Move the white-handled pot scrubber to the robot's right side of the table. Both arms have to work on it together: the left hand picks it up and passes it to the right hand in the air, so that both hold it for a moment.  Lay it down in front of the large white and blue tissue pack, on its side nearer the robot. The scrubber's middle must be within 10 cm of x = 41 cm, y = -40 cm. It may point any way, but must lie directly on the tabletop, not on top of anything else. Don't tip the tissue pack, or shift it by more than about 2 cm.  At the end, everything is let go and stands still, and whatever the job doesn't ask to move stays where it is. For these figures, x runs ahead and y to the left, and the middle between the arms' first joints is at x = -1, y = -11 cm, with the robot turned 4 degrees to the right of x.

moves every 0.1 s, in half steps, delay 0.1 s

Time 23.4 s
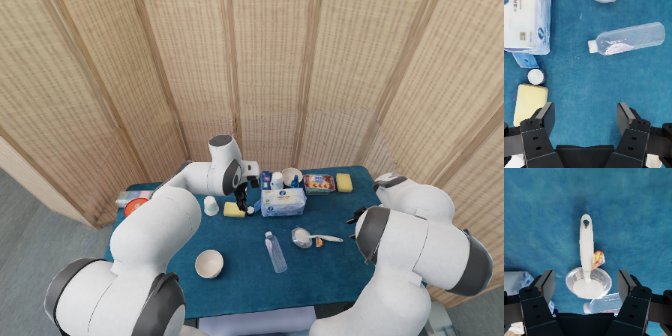C548 R599742377441580507489501401058e577615301 L488702386516599502508500400058e443608275

hold
hold
hold
hold
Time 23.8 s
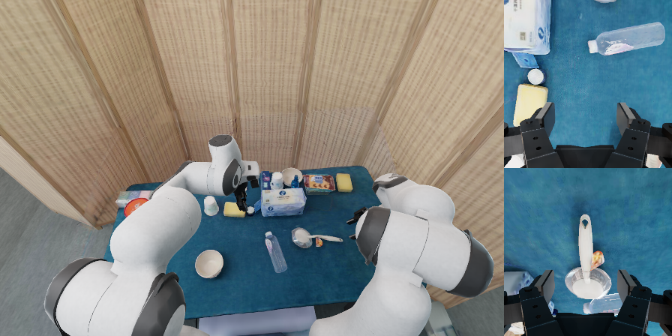C548 R599742377441580507489501401058e577615301 L488702386516599502508500400058e443608275

hold
hold
hold
hold
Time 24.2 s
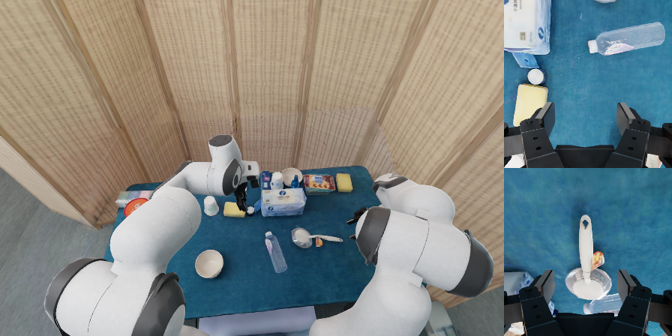C548 R599742377441580507489501401058e577615301 L488702386516599502508500400058e443608275

hold
hold
hold
hold
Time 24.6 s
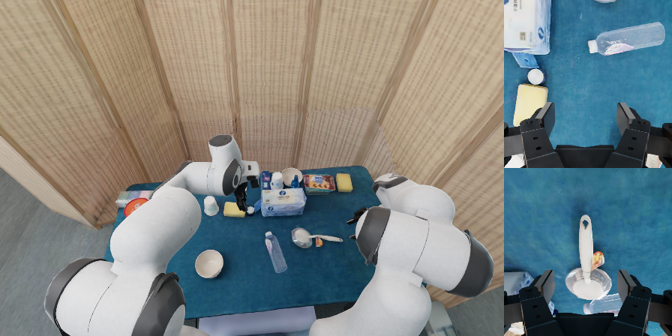C548 R599742377441580507489501401058e577615301 L488702386516599502508500400058e443608275

hold
hold
hold
hold
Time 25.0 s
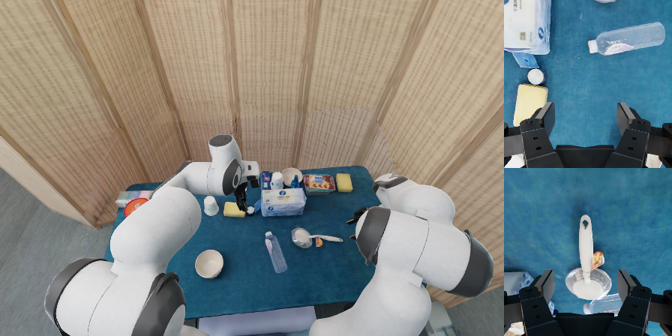C548 R599742377441580507489501401058e577615301 L488702386516599502508500400058e443608275

done
